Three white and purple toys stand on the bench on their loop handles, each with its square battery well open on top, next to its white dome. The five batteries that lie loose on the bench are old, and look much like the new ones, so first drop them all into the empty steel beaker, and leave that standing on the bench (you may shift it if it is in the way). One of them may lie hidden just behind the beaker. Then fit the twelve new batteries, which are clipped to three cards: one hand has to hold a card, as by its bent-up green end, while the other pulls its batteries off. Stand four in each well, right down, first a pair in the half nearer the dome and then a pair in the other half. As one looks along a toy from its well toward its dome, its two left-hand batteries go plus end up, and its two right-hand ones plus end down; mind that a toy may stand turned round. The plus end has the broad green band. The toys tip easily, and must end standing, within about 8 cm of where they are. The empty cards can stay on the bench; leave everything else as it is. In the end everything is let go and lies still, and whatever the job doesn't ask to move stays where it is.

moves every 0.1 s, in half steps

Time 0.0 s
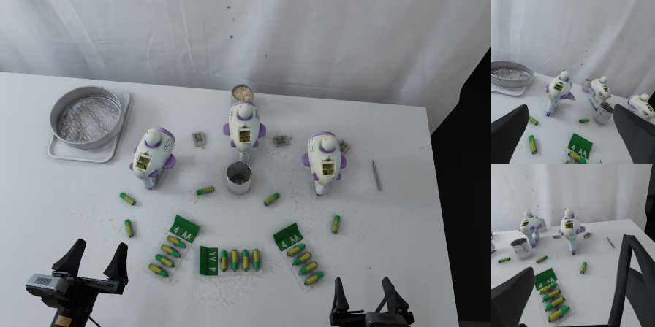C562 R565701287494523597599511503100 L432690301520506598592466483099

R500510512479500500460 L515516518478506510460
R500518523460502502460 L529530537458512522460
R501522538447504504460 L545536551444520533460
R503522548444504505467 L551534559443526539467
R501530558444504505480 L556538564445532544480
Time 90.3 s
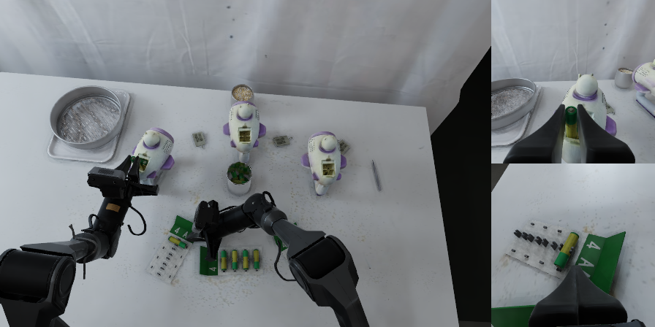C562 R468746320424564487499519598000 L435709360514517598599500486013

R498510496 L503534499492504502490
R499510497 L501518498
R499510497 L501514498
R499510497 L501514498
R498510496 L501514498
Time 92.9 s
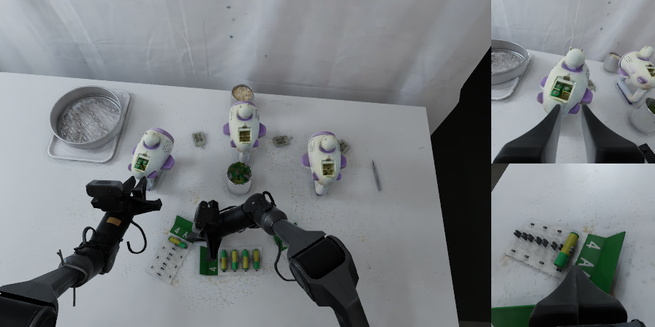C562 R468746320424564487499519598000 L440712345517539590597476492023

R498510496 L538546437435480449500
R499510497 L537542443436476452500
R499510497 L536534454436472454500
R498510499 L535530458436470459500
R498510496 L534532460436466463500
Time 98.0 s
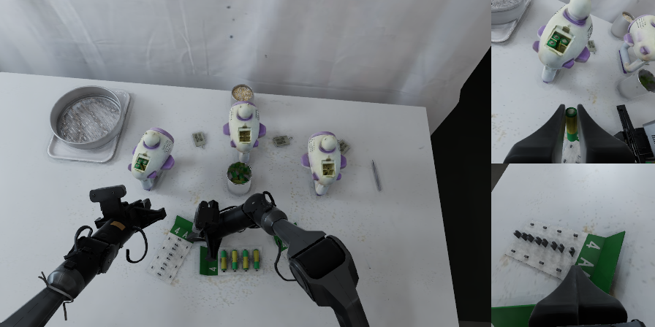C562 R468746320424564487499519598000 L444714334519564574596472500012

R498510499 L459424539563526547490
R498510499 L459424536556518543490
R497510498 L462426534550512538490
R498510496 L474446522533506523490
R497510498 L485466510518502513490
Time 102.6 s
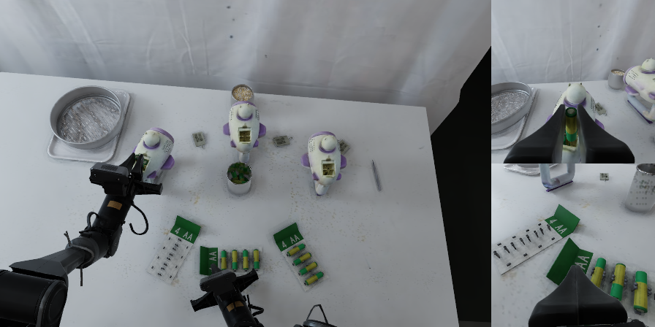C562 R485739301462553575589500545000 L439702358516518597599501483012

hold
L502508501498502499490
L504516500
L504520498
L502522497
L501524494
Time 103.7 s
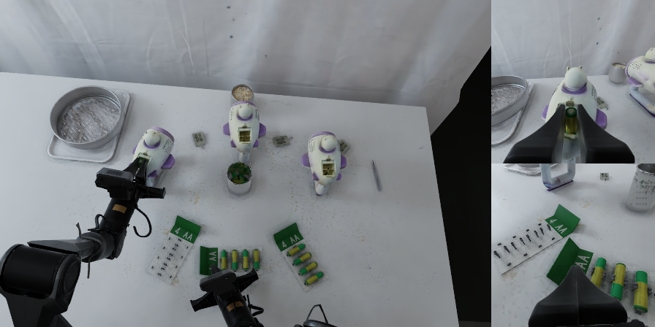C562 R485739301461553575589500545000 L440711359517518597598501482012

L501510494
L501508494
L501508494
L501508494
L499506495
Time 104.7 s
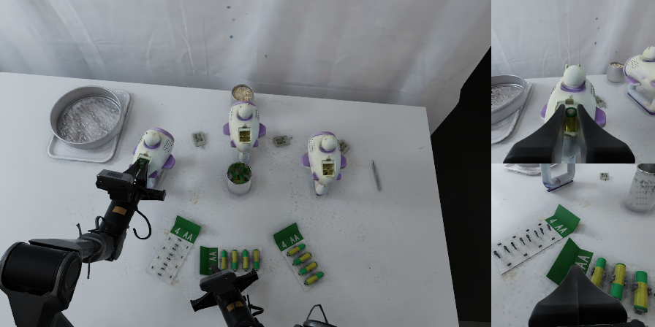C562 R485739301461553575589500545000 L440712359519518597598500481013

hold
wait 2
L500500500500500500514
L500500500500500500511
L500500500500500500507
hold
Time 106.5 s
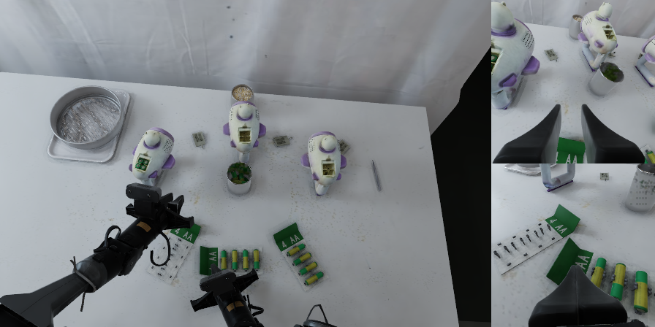C562 R485739301461553575589500545000 L465715335536557574593475473023

L596524442429504492500
L597526440426500497500
L597532440423500502500
L593538438421496510500
L592540435424500516500
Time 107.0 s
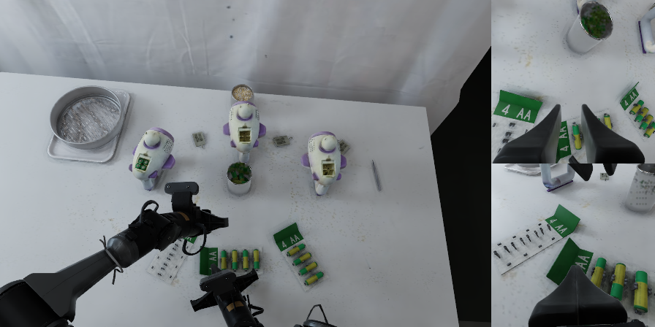C562 R485739301461553575589500545000 L484722324534587535594467490023

L594544432424500521500
L595548430423500525500
L589552433431502528500
L582554437440504528500
L557552452459504520500
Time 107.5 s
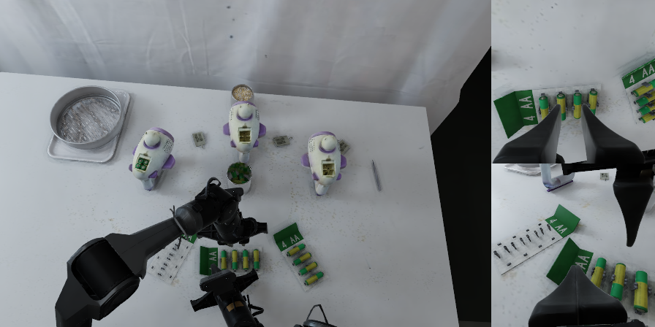C562 R485739301461553575589500545000 L502735313516598491599484503023

L535548467473502515500
L518526480487500506500
L511506488493500500500
L509492492
L510490494
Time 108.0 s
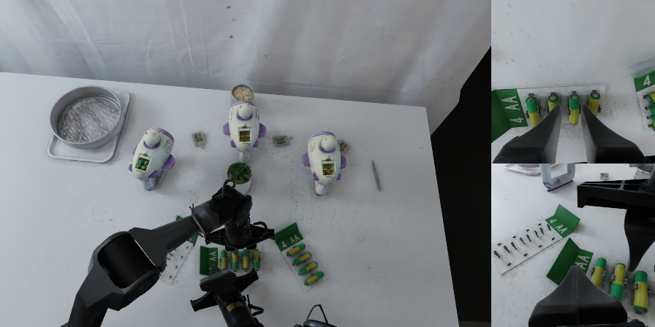C562 R485739301461553575589500545000 L504741311512598484599489505023

L508490493
L507490495
L507492495
L505494496
L504496498
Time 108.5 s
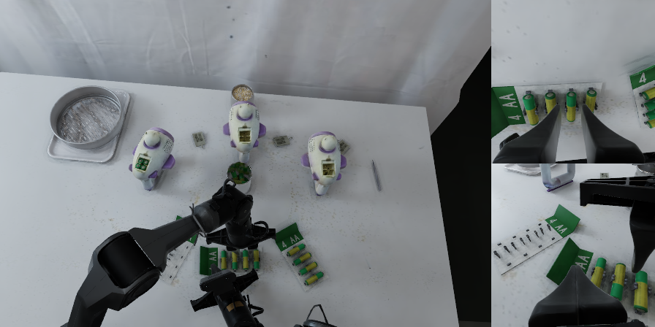C562 R485739301461553575589500545000 L505740310512598483599488505023

hold
hold
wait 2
R500514500 L502512501502502501500
R500528500 L506524501
R500536500 L505532503
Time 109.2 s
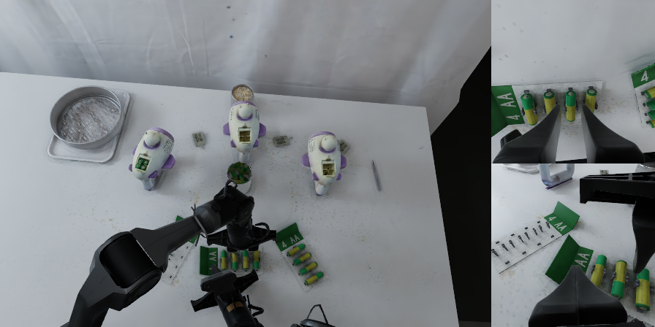C562 R485741301462554575589501545000 L505741309511598482599489504023

R499538502 L504536505
R500534500499500497500 L503532506
R504530498499500495500 L501530505
R507526495497500494500 L499522502
R509526492497500494500 L498516499
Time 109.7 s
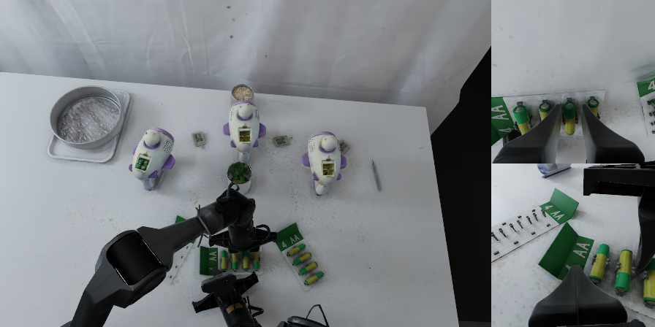C562 R486746300463556574590500545000 L506745310512598483599489503023

R508522493497500494500 L497512498
R508520493497500494500 L496512500
R508520493496500495500 L496512500
R507520495496500495500 L497510501
R507520495496500495500 L497508501
R508520493497500494500 L497506501
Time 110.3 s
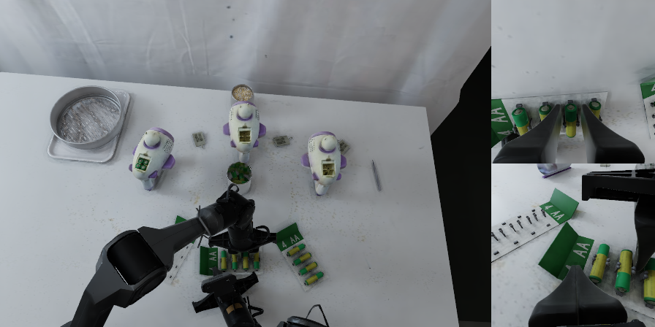C562 R486746300463555575590500544000 L506746310512598483599489503023

R507518495496500495500
R507518495
R506518494
R506516494
R506514494
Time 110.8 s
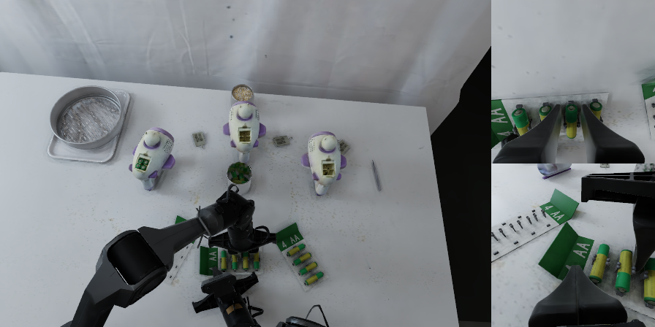C562 R486746300463555575590500544000 L505747310512598483599489504023

R506514497
R506514497
R506514497
R505514496
R506514494
R506514494
R505514496
R505514496
R505514496
R505512496
R506512494 L500500500500502500478
R506512494 L501500498500502500478
R506512494 L501500498500502500488
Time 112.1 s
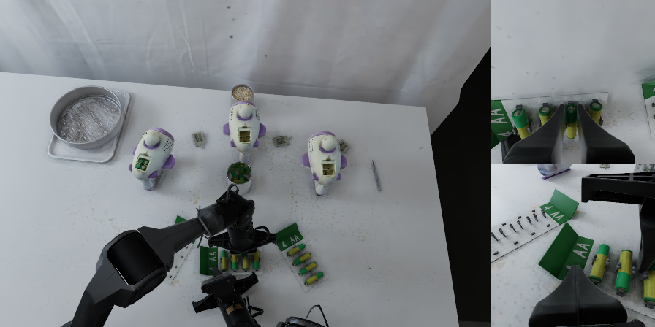C562 R486746300463555575590500544000 L506747310512598483599489503013

R505512496 L500500500500500500488
R505512496 L500500500500500500488
R506514494 L500478500
R506512494 L500456500
R506512494 L494428522516502488490
R506512494 L490402542533504479490
R506514494 L485396567552510470490
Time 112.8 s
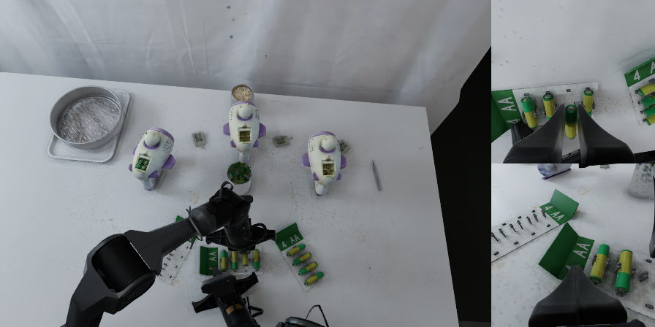C562 R486746300463554575590500544000 L505737312518598491598482500013

R506512494 L479408589565512468490
R506512494 L474422598572516470490
R504512493 L476428599575516474490
R504512493 L477428597577518477490
R506512494 L479428596578518480490
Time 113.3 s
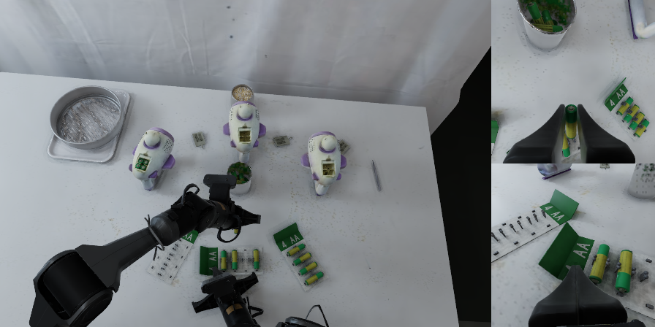C562 R486746300463554575590500544000 L500725330538587531592468477013

R506512494 L477426597580518486490
R506512494 L477424597582518489490
R506512494 L475420601582516494490
R506512494 L476416602583514497490
R506512494 L475414601580510497490
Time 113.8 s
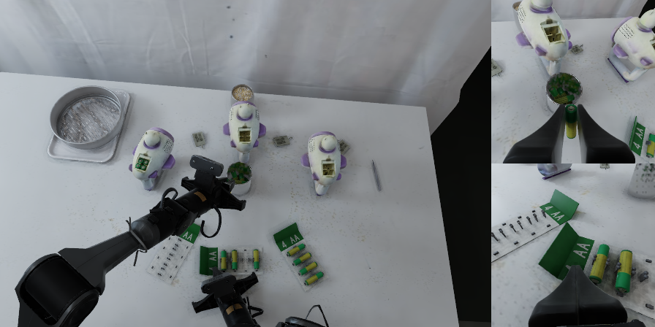C562 R486746300463554575590500544000 L494713350548559566586482453013

R506512494 L474414598576506500490
R504512493 L478428582560504500490
R504512493 L480438567548502500490
R506512494 L491456541531500499490
R506512494 L499464525517500498490
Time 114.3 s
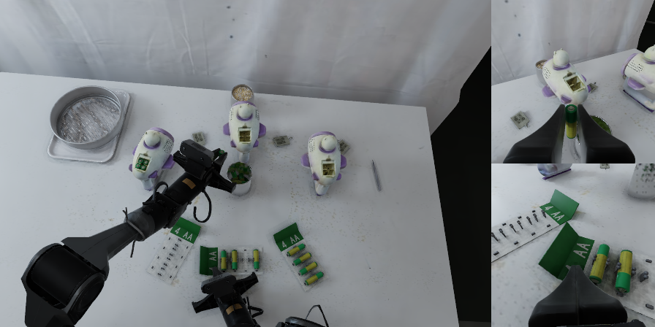C562 R486746300463554575590500544000 L490705363549536580585500448013

R506512494 L504470514511502497490
R504512493 L503474511507500495490
R504512493 L504476509507500495490
R506512494 L504476509507500495490
R506512494 L503478506506500497490
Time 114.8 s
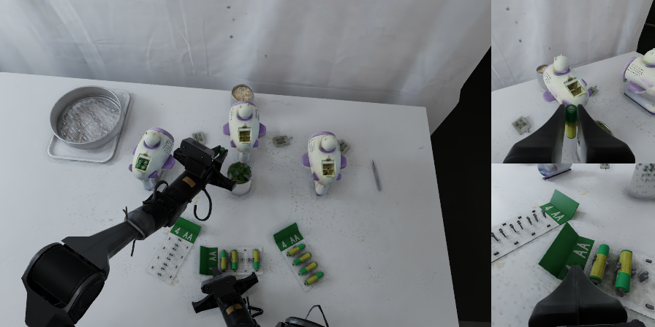C562 R486746300463554575590500544000 L490703364549533580585501447013

R506512494 L501484505
R506512494 L501492503
R506512494 L500496500
R504512493 L500498500
R504512493
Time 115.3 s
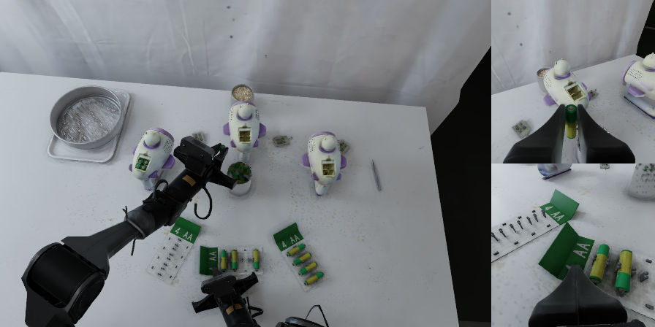C562 R486746300463554575590500544000 L491702365550532581585501448013

R506512494
R506512494
R506512494 L516490525504500498490
R504512493 L531480550508500493490
R504512493 L543474570513500489490
R506512494 L545476579515500490490
R506512494 L540486571514500492490
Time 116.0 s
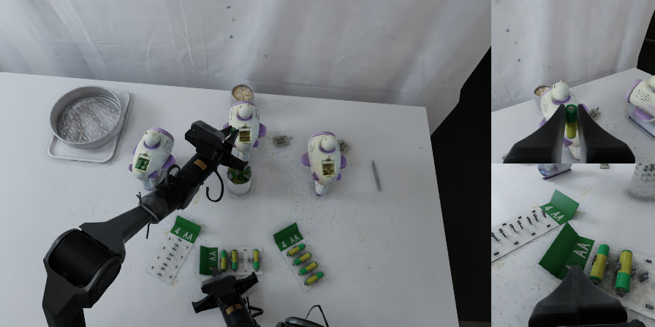C562 R486746300463554575590500544000 L498697377551522583585501448013

R506512494 L534496561511498493490
R506512494 L524516543505498496490
R506512494 L515532530
R506512494 L508534514
R504512493 L504530505
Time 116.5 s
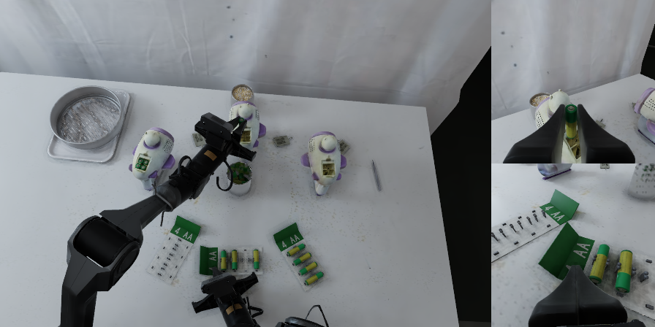C562 R486746300463554575590500544000 L502701384551518584585500448013

R504512493 L502524501
R506512494 L500524500
R506512494 L502526501
R504512493 L501532503
R506512494 L499534502
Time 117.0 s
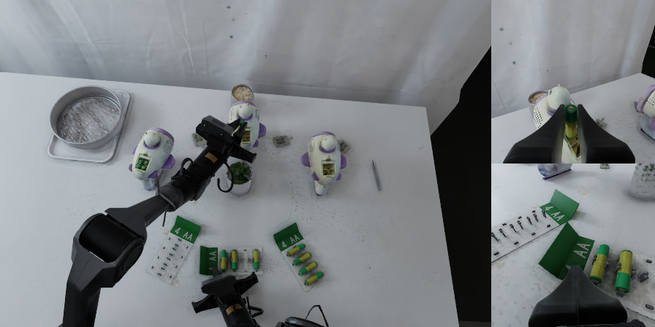C562 R486746300463554575590499544000 L502705385551517584585500448013

R506512494496498495500 L497534501
R504512493496498495500 L498536499
R506512494 L499544497
R506512494 L498538496
R506512494 L498534496
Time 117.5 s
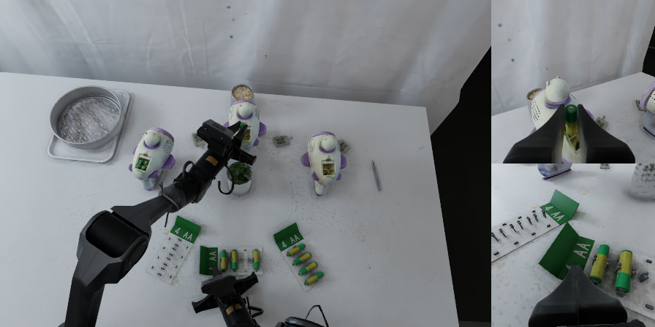C562 R486746300463554575590499544000 L503708385551516584585500448013

R506512494 L498528496494500503490
R506512494 L498518496
R504512493 L498516496
R506512494 L498518496
R506512494 L498516496
R506512494 L498514496
R506512494 L499510497
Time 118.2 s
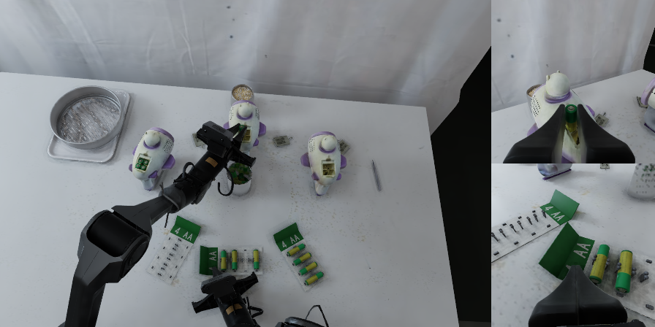C562 R486746300463554575590499544000 L502710385551517584585500448013

R506512494 L499508497
R506512494 L499508497
R506512494 L499508497
R506512494 L501504498
R506512494
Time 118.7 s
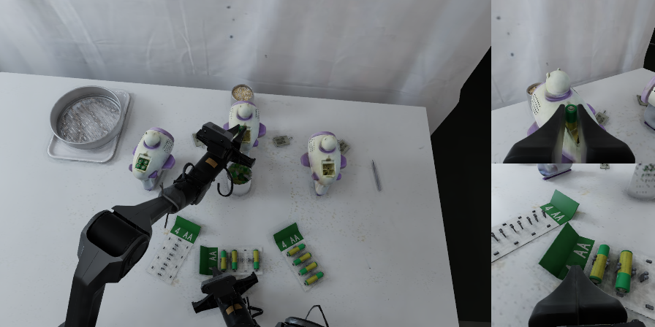C562 R486746300463554575590499544000 L502711385551518584585500448013

R506512494
R506512494495500497500
R506512494
R506512494
R506512494495500497500 L502498501501500498514
R506512494496498495500 L500500500501500498510
R506512494496498495500 L500498500501500498507
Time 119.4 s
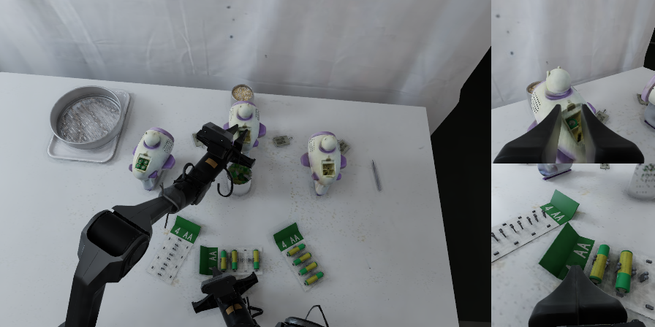C562 R486746300463554575590499544000 L502712385551519584585500448022

R506512494495500497500
R506512494495500497500 L500496500
R506512494495500497500
R506512494496498495500 L494480478498500499500
R506512494496498495500 L487464458494500499500
R506512494495500497500 L495476416469502498500
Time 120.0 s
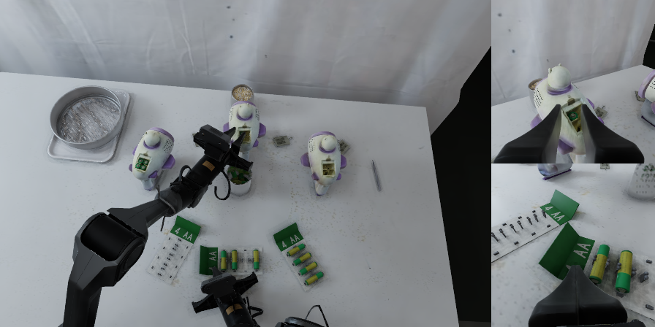C562 R486746300463554576590499544000 L500710380551522583586499448022

R506512494495500497500 L508494385446502497500
R506512494495500497500 L523522368429502496500
R506512494496498495500 L527540364419500497500
R506512494496498495500 L525550372415494500500
R506512494495500497500 L522552377413490503500
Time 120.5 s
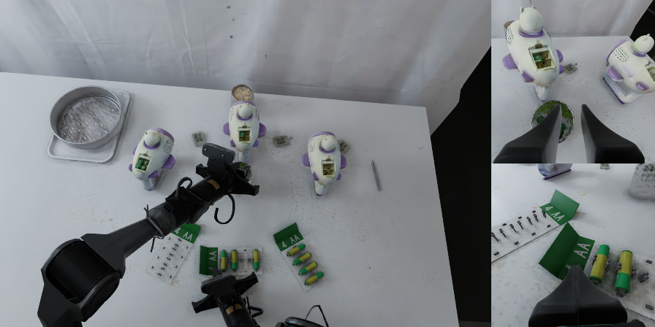C562 R486746300463554576590499544000 L504715355550559564586474457022

R506512494495500497500 L522550381415488507500
R506512494495500497500 L526542386417488508500
R506512494496498495500 L528540387419486513500
R506512494496498495500 L528542387420486519500
R506512494495500497500 L527556384421486526500
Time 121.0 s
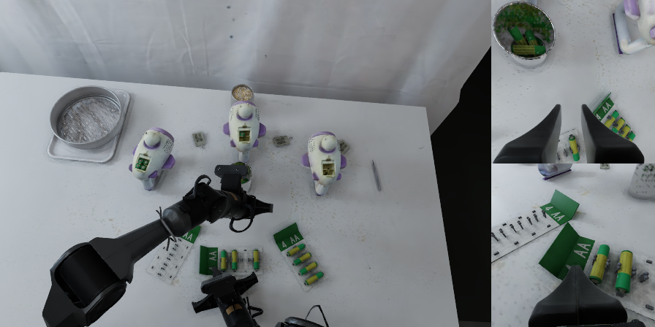C562 R486746300463554576590499544000 L508724332538589526593466484022

R506512494495500497500 L525564380422486531500
R506512494495500497500 L522568388431490536500
R506512494495498497500 L519570398438494536500
R506512494495498497500 L512568426456496528500
R506512494496500495500 L507566451470498520500
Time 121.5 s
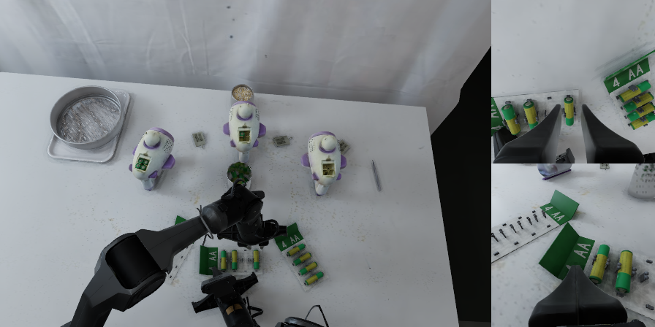C562 R486746300463554576590500544000 L512740313515598488599485501022

R506512494496498495500 L505554475484498512500
R506512494496498495500 L505544487491500504500
R504512493496498495500 L505522491
R506512494496500495500 L506506494
R506512494495498497500 L505500496
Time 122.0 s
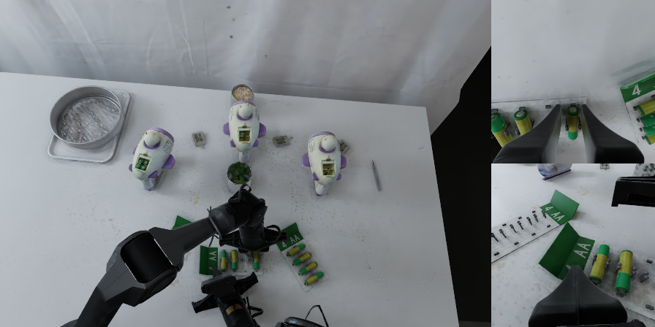C562 R486746300463554576590500544000 L512747311512598483599489503022

R506512494496498495500 L504500498
R506512494496500495500 L504500498
R506512494496498495500 L504500498
R506512494496498495500 L504500498
R504512493496498495500
R506512494496500495500
R506512494496498495500
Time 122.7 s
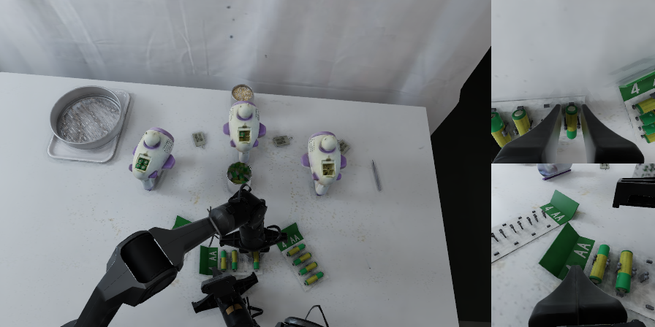C562 R486746300463554576590500544000 L512746311512598483599488503022

R506512494496498495500
R506512494496498495500
R506512494495500497500
R506512494496498495500 L500500500500500500478
R506512494496498495500 L501500498500500500478
R506512494495500497500 L500500500500500500488
R506512494495500497500 L500500500500500500489
R506512494496498495500 L500500500500500500489
R506512494496498495500 L500478500
R506512494496498495500 L500456500
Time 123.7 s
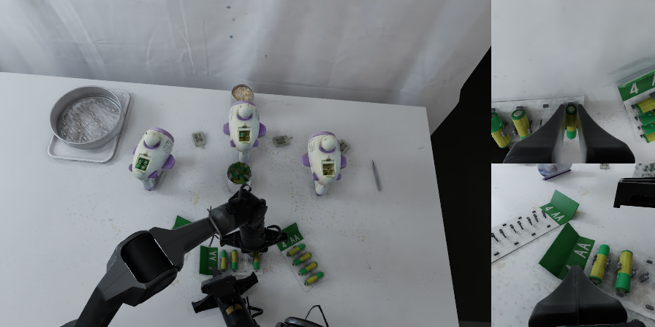C562 R486746300463554576590500544000 L513746311512598483599488502013

R506512494495500497500 L491428520515502490490
R506512494496500495500 L484402539530504480490
R506512494496498495500 L473392567550508469490
R506512494496498495500 L465404589564512465490
R506512494495498497500 L458422598571514469490
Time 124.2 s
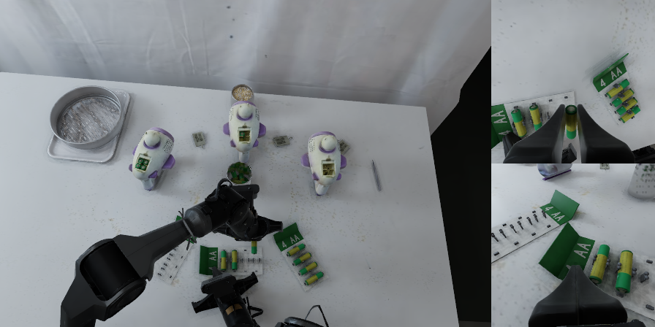C562 R486746300463554576590500544000 L510729319529596506596472492013

R506512494495500497500 L458430598575516474490
R506512494496500495500 L460434594576518479490
R506512494496498495500 L461434593577518482490
R506512494496498495500 L461432593580518486490
R506512494496498495500 L460428594580516488490
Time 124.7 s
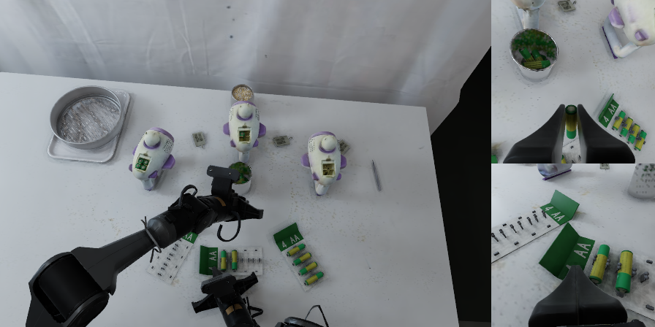C562 R486746300463554576590500544000 L503719337545577545588469464013

R506512494495500497500 L457424595582514494490
R506512494495500497500 L456422597583512497490
R506512494496498495500 L455420594579508499490
R506512494496498495500 L457416591574504499490
R506512494495500497500 L463426578562502501490
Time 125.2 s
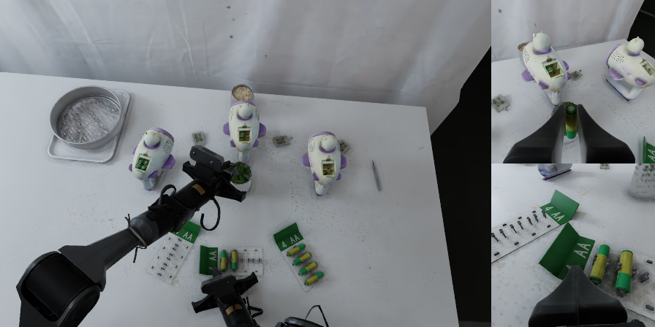C562 R486746300463554576590500544000 L496705356551544574584491447013

R506512494496500495500 L465440565547498502490
R506512494496498495500 L476466537529498502490
R506512494496498495500 L487480518515500502490
R506512494496498495500 L493486508507500500490
R506512494496500495500 L493488508
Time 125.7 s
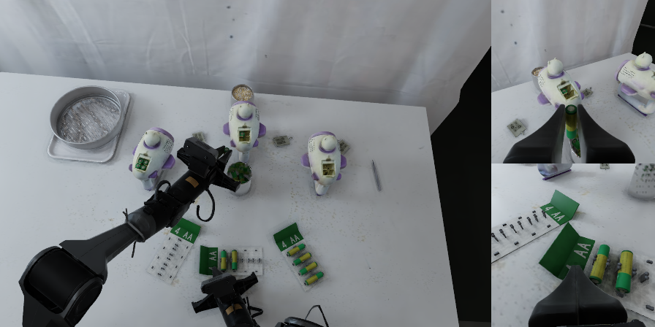C562 R486746300463554576590500544000 L493701362551534579584500446013

R506512494495500497500 L494488506
R506512494496498495500 L494488506
R506512494496498495500 L495490504
R506512494 L496490502
R506512494496500495500 L499492502
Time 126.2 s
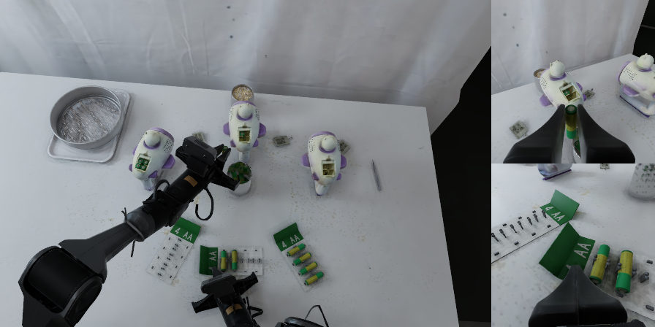C562 R486746300463554576590500544000 L492700363551533580584501446013

R506512494496498495500 L500496500
R506512494496498495500 L500496500
R506512494 L500496500
R506512494496500495500
R506512494496500495500 L519488527505500496490
R506512494496498495500 L537480556510502494490
R506512494496498495500 L553474581515502490490
R506512494496498495500 L560476589518502489490
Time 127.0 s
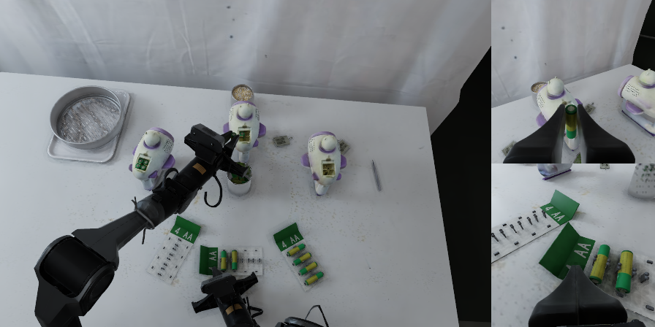C562 R486746300463554576590500544000 L499696372553525581584500446013

R506512494 L554488579515500490490
R506512494 L543500566511500493490
R506512494 L530524545506500497490
R506512494 L520540530
R506512494 L512540516
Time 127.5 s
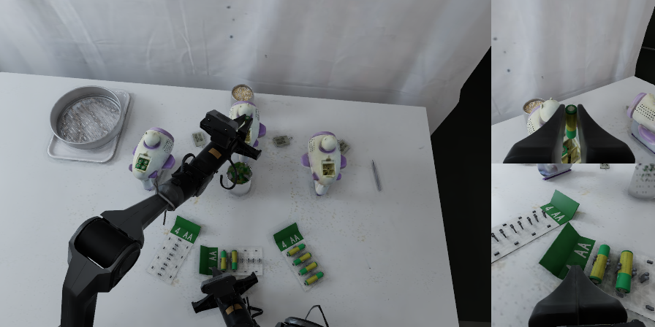C562 R485746300463554575590500544000 L506699384554517582584500445013

R506512494 L508532507
R506512494 L505524503
R506512494 L503522502
R506512494 L503526502
R506512494 L502530504
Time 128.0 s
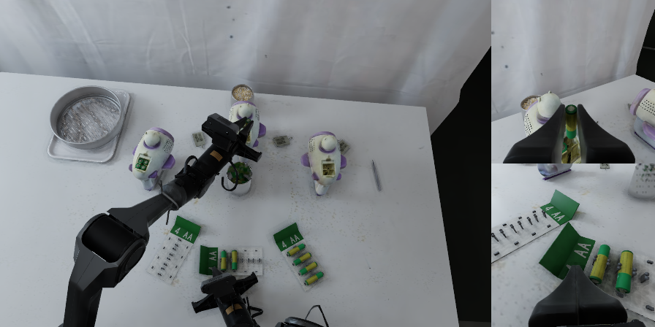C562 R485746300463554575590500544000 L506702385554517583584500445013

R506512494 L502534504
R506512494 L501534503
R506512494 L500540500
R506512494 L500546500
R506512494 L499540497
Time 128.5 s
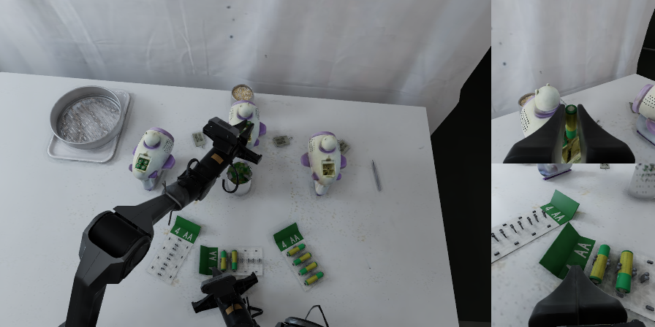C562 R485746300463554575590500544000 L507706385554515583584500445013

R506512494 L498536496495500504490
R506512494 L498532496494500506490
R506512494 L498526496495500504490
R506512494 L498524496495500504490
R506510494 L498524496495500504490
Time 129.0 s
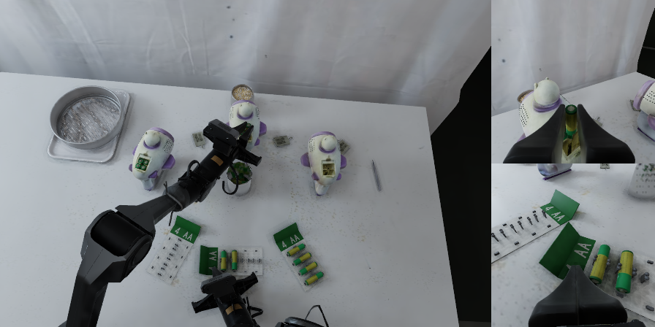C562 R485746300463554575590500544000 L507709385554516583584500445013

R506510494 L499520497
R506512494 L498514499
R506510494 L498512499
R506510494 L498510499
R506512494 L500506500
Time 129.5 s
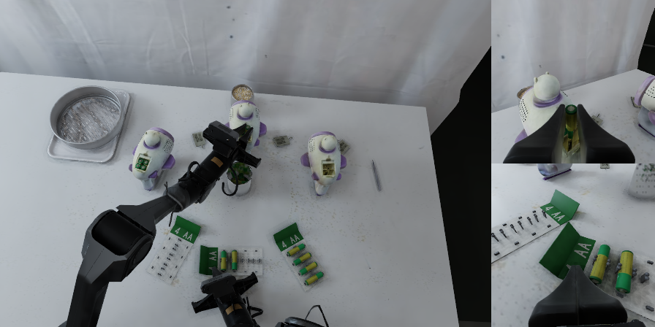C562 R485746300463554575590500544000 L506710385554517582584500445013

R506512494
R506512494
R506510494
R506512494
R506512494
R506510494 L500498500500500500514
R506510494 L500498500500500500510
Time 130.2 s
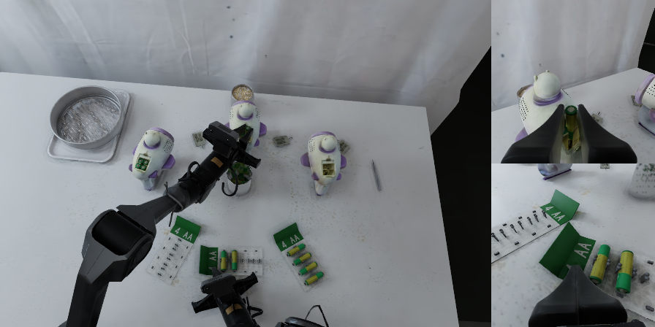C562 R485746300463554575590500544000 L506711385554518582584500445018

R506512494 L500496500500500500506
R506512494 L500496500
R506510494 L500496500
R506512494 L500496500
R506510494 L492480482498500499500
R506510494 L483466465496500500500
